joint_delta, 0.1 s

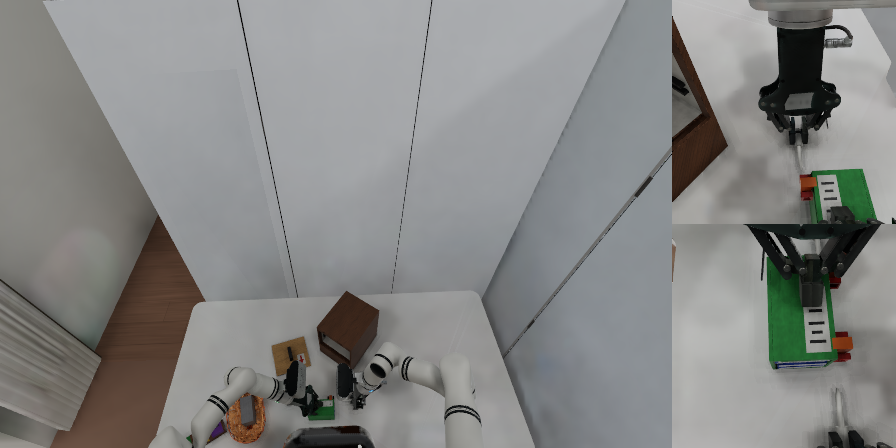R joints 59 96 -155 -65 84 49 -40, 321 -72 17, 0 25 -97, 100 0 0, 9. L joints -29 -103 115 71 102 64 255, 299 44 61, -1 -62 -78, -100 2 0, 0. Camera -48 -35 1271, 69 -1 -72, -4 -100 -3

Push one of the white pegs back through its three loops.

R510475504461498514526491 L500500502497503500500500
